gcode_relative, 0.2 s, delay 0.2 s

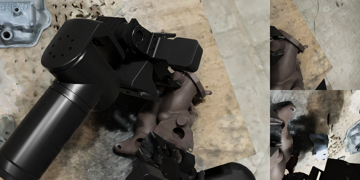R 204 49 79, 68 26 -68, 67 -59 45, 32. L 348 -6 91, -14 -66 -74, -93 34 -12, 23. Camera 151 180 851, 21 -13 -97, -3 -99 12

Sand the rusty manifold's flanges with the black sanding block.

T1 G91 G1 X-1.0 Y5.6 Z-3.3 A0.0 B0.0 C0.0 S0.0
T2 G91 G1 X0.0 Y0.0 Z0.0 A0.0 B0.0 C0.0 S0.0
